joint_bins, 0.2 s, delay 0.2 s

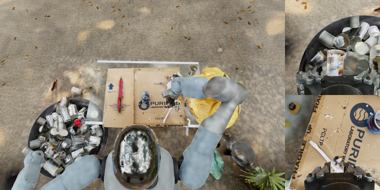R joints 66 67 -130 99 57 -5 -36, 441 -179 543, -4 10 -99, 95 33 0, 29. L joints -43 34 110 -91 -108 13 -22, 128 747 408, 28 42 -86, 83 -56 0, 97. Camera -26 -28 1692, 43 3 -90, 2 -100 -2

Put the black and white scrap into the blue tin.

123 140 137 116 139 119 124 53 128 128 128 128 128 128 128 240
